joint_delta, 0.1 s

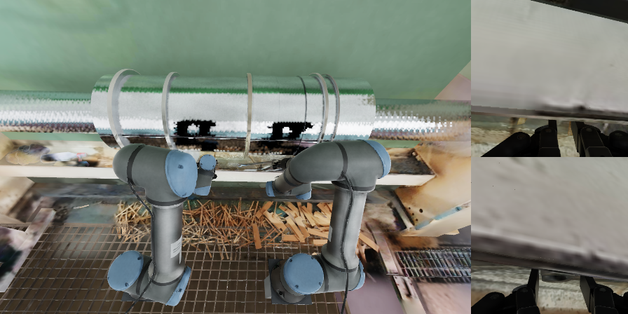R joints -85 -123 -128 23 102 -194, 617 -322 27, 64 27 -72, -39 92 0, 42. L joints -102 -121 -122 5 107 158, 598 120 23, 57 18 -80, -26 97 4, 16. Camera -103 -60 942, 64 0 -77, 1 -100 2

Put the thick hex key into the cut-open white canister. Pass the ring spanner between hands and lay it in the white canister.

R507498507479490507501 L497495506494499497500
